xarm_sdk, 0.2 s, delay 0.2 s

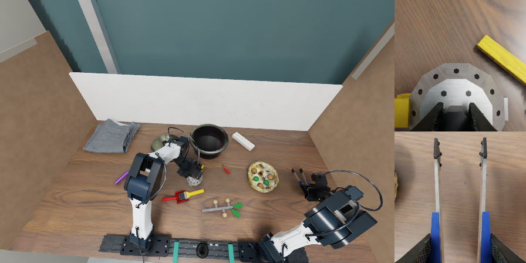R 285 -516 95, 75 6 -66, 9 -100 1, 40. L 319 61 76, -14 -51 -85, -85 50 -16, 20. Camera -84 45 882, 67 1 -74, 5 -100 2
right.set_servo_cartesian([285.1, -516.2, 94.6, 178.9, -49.0, 5.8])
right.set_gripper_position(374)
left.set_servo_cartesian([318.6, 61.3, 75.7, -169.4, -30.3, -125.9])
left.set_gripper_position(187)

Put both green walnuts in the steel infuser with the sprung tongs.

right.set_servo_cartesian([286.8, -501.1, 162.5, 172.5, -44.7, 13.6])
right.set_gripper_position(354)
left.set_servo_cartesian([314.0, 66.3, 96.8, -156.4, -29.1, -132.8])
left.set_gripper_position(74)
